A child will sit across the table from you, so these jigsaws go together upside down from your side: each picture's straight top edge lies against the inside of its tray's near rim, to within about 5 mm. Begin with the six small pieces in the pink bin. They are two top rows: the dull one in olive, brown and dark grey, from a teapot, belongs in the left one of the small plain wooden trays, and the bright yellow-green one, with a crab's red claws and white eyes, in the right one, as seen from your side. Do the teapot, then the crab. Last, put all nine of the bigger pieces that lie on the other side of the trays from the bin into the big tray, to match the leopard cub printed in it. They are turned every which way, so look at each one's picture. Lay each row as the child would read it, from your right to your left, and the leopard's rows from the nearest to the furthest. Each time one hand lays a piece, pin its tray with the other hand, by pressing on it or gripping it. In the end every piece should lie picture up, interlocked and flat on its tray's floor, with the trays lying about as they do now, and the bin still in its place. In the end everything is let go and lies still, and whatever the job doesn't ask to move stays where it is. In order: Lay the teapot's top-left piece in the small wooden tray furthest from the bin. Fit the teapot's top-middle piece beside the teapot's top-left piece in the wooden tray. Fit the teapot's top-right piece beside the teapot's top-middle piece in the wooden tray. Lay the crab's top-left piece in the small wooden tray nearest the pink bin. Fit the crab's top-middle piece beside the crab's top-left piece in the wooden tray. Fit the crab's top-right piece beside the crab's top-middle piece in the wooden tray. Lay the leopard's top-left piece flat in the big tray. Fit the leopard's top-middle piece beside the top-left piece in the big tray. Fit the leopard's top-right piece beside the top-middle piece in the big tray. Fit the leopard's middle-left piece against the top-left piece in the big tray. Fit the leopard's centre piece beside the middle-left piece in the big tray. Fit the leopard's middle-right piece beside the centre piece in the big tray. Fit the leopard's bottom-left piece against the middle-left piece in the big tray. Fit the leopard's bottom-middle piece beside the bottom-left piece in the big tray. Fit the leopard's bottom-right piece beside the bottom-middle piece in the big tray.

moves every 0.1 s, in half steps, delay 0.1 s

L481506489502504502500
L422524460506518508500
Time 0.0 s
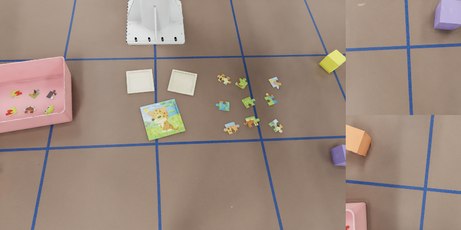C565 R307653312500600499401500484088 L694652352503600498400503498087

L330552421511540519500
L215582391520562531500
L244574407519556527500
L301556434513542521500
L229572442519554529500
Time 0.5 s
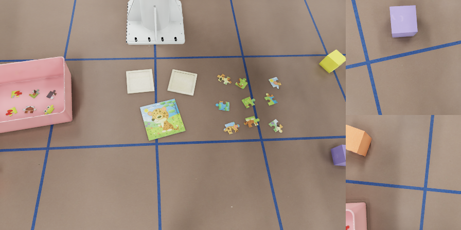C565 R307653312500600499401500484088 L668659341494600505402493518087

L288556463515540523500
L163582469524562535500
L225564482519550529500
L286550493515538523500
L197560519522552533500
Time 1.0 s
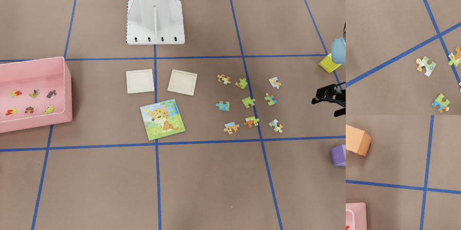C565 R307653312500600499401500484088 L630669335483597517412477541087

L261546522517540527500
L143558558526558539500
L215544554520546531500
L283532545517534525500
L224530580522542531500
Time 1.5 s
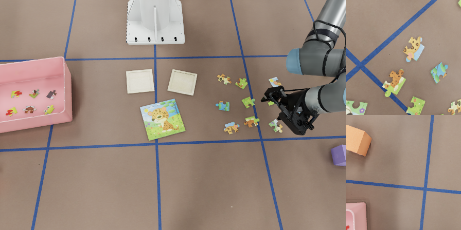C565 R307653312500600499401500484088 L588677339473591532429459557087

L288522567517532525500
L218520606524544533500
L281514587519534527500
L266508604521536529500
L303502594519530525500
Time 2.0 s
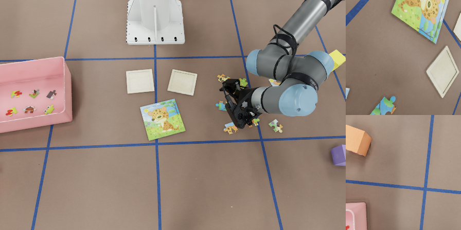C565 R307653312500600499401500484088 L555680349469583545446445564087

L356500573513522519500
L405500549509514512500
L449500527506508506500
L475500515
L488500507
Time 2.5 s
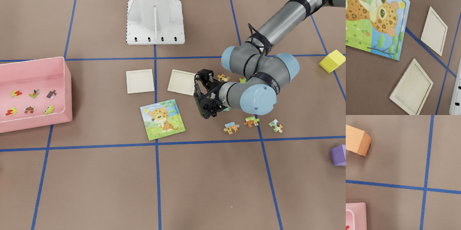C565 R307653312500600499401500484088 L532680360466576555460435565087

L494500504
hold
hold
hold
hold
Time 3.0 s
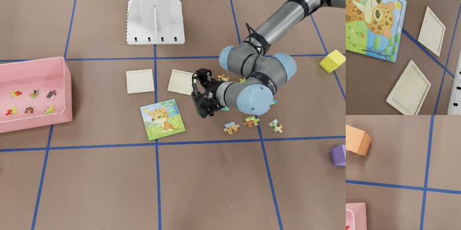C565 R307653312500600499401500484088 L530680361467576556461435565087

hold
R500500500500500500460 L502500500498500500460
R500500500500500500460 L502500500498500500460
R500500500500500500460 L502500500498500500460
hold
R500500500500500500461 L502500500500500500460
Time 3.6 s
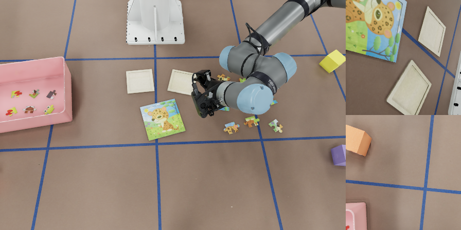C565 R307653312500600499401500484078 L530680361467576556461435565073

R500500500500500500477 L500500500500500500460
R500500500500500500491 L500500500500500500460
R500500500500500500492 L500500500500500500460
L500500500500500500464
L500500500500500500479
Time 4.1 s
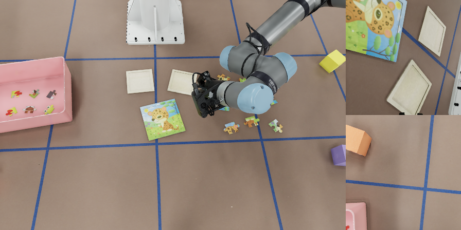C565 R307653312500600499401500484040 L531680361467576555461435566015

L500500500500500500491
L500500500500500500493
hold
hold
hold
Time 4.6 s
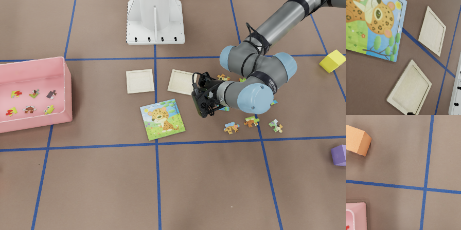C565 R307653312500600499401500484040 L531680361467576555461435566000

L496520504
L489564515
L482608531
L482618537
L484594531
L491564522
L493536512
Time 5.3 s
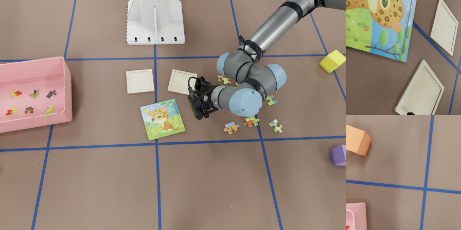C565 R307653312500600499401500484040 L529693364467576555461435566000

L496518506
L498508504
L498504502
hold
hold
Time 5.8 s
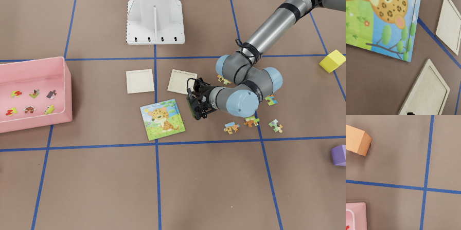C565 R307653312500600499401500484040 L528696365467576555461435566000

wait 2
L500500500
L500504500
L500506500
L498508500
L498508500
L498508500
L500508500
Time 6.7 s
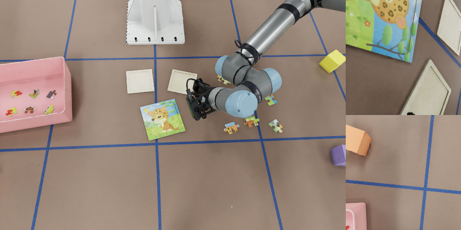C565 R307653312500600499401500484040 L528697366467576555461435566000

L500510500
L500510500
L500508500
L498506500
L498506500
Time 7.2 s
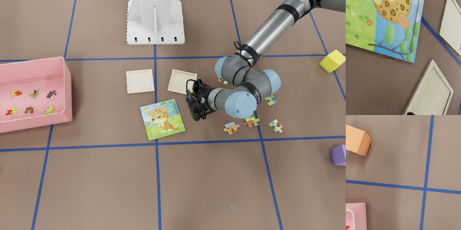C565 R307653312500600499401500484040 L528699365467576555461435566000

L498508500
L500508500
L500508500
L500504500
hold
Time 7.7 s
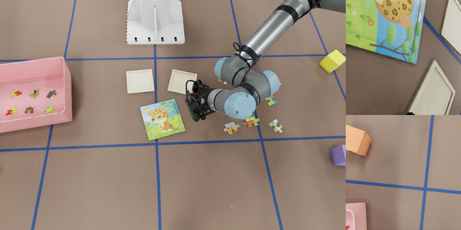C565 R307653312500600499401500484040 L528700365467576555461435566000

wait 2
L500502500
L500504500
L500504500
L500504500
L502504500
L502504500
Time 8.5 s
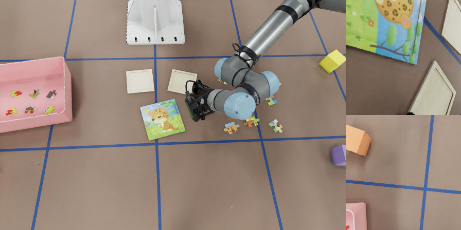C565 R307653312500600499401500484040 L527700365466576556461435566000

L502504500
L502504500
hold
L502504500
L502504500
L504504500
L504502500
L504502500
L504502500
L504504500
L504504500
L502502500
L500502500
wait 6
R502500500500498500500
R508504504500492500500
R520508509500480502500
R533516516500466502500
R547520520502452504500
R559526529502438504500
R570532536502426504500
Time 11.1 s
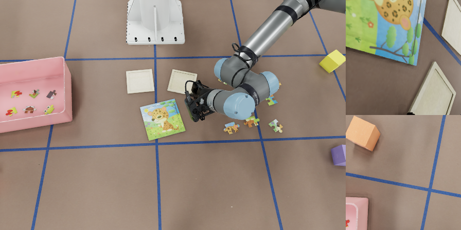C565 R310655313499600499404499472040 L527700365466576556461435566000

R582534542502414504500
R592538551504404504500
R601538557504396504500
R607538566504388504500
R612538572504382504500
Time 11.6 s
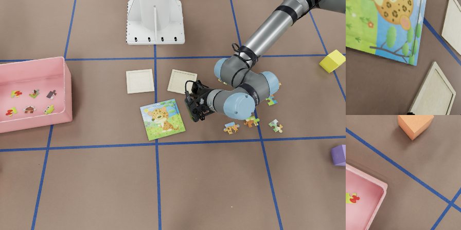C565 R323660320497600500426498433040 L527700365466576556461435566000

R616536578504376502500
R618534584504374502500
R618530588504372500500
R617526592504372500500
R615520594504372498500
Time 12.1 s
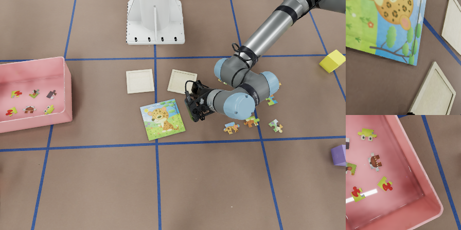C565 R340666332496600500481499402040 L527700365466576556461435566000

R611516594504376498500
R607512594504378498500
R601508591504384496500
R594504589502392496500
R586502584502400496500
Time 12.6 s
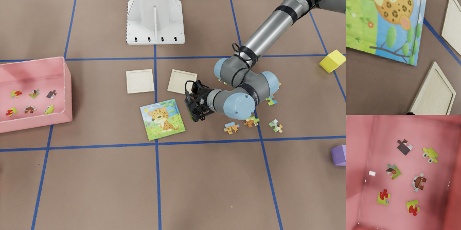C565 R356668345497600500543501410040 L527700365466576556461435566000

R576500578502410496500
R567498569502420496500
R557496559502432496500
R546496548500446496500
R532496534500462498500
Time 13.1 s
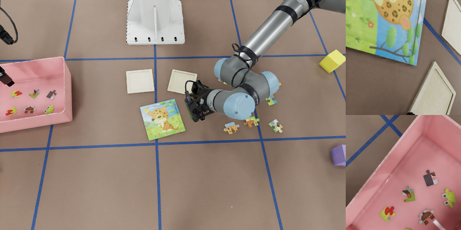C565 R367668357499600500579501438040 L527700365466576556461435566000

R521496523500476498500
R511498513500486498500
R506498506500492500500
R504498502
hold
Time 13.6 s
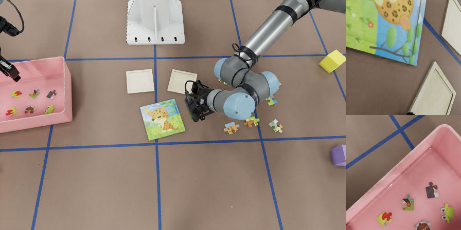C565 R370668360500600500586500449040 L527700365466576556461435566000

hold
hold
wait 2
R500518498
R498564492
R495624490
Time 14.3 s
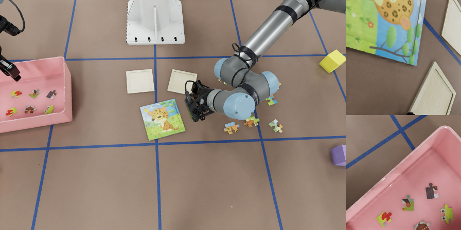C565 R371668360500600500587500450040 L527700365466576556461435566000

R490674491
R486694497
R486672501
R488624505
R492578504
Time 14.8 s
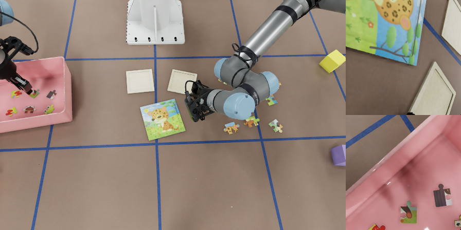C565 R370691359500600500587500450040 L527700365466576556461435566000

R494542504
R496522502
R496512502
R498506500
R498504500
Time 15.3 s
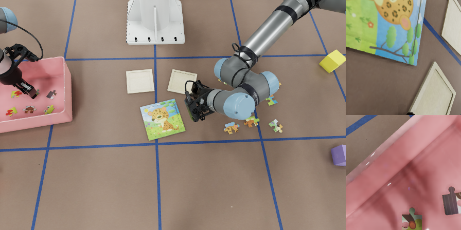C565 R369698359500600500587500450040 L527700365466576556461435566000

hold
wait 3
R502504504
R505514512500502500500
R507518514
R505518514
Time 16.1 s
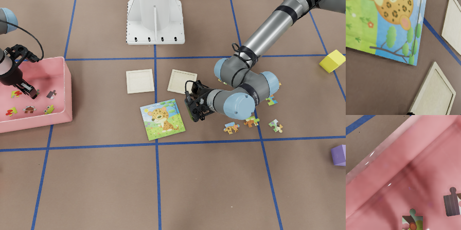C565 R369699360500600500587500450040 L527700365466576556461435566000

R503512510
R500508506
R500504504
hold
hold
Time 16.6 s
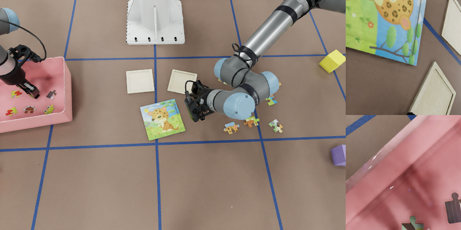C565 R370701361500600500586500449040 L527700365466576556461435566000

hold
hold
hold
hold
hold
hold
hold
R500502500
hold
hold
hold
hold
hold
hold
hold
R500502498
hold
hold
hold
hold
hold
hold
hold
R500502500
hold
hold
hold
hold
hold
hold
hold
hold
R500498502
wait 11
R500500500500500500461
R500500500500500500461
R500500500500500500461
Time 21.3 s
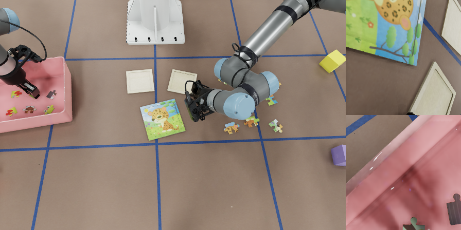C565 R370701361500600500586500449040 L527700365466576556461435566000

hold
R500500500500500500470
R500500500500500500473
R500500500500500500473
R500500500500500500473
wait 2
R500488496500506500490
R505452488500524500490
R509398476500550502490
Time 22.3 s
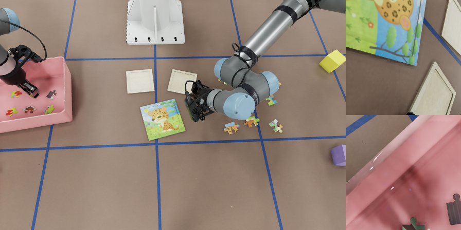C565 R370701361500600500586500449027 L527700365466576556461435566000

R512336469500578502490
R510280470500602502490
R505240482498620500490
R502290492498596500490
R498282508498600498490
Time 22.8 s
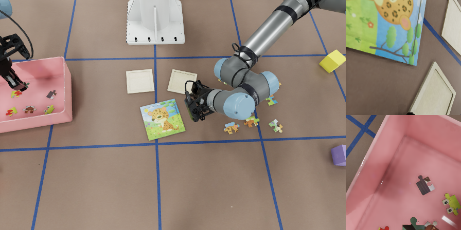C565 R371676357499600500559501419027 L527700365466576556461435566000

R493290522500598498490
R490300530500594498490
R490336530500578498490
R493386524500554498490
R495432516500532498490
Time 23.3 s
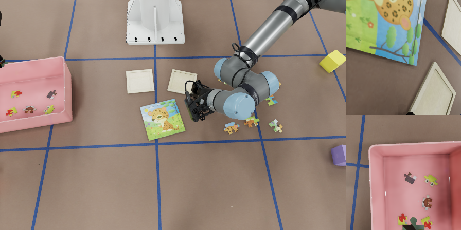C565 R371648359499600500517501401027 L527700365466576556461435566000

R497464510500516498490
R500482504500508500490
R500492502
R500496500
hold
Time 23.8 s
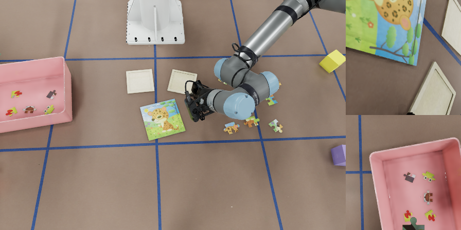C565 R370640361500600501503501400027 L527700365466576556461435566000

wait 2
R502502498
R508508494500502500490
R516516491500506500490
R527526483500512502490
R539538476500518502490
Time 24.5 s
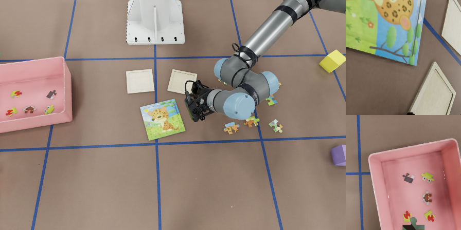C565 R371640361500600500502500400027 L527700365466576556461435566000

R554548471500524502490
R570558466500530504490
R586566462500536504490
R602574461500540504490
R618582462500544504490
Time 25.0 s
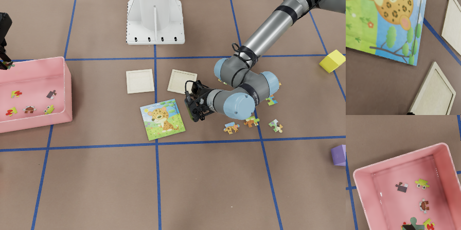C565 R380647356498600500489500401027 L527700365466576556461435566000

R634588465500548504490
R650592470500552504490
R665594476500554504490
R681596485498556504490
R694596496498558502490
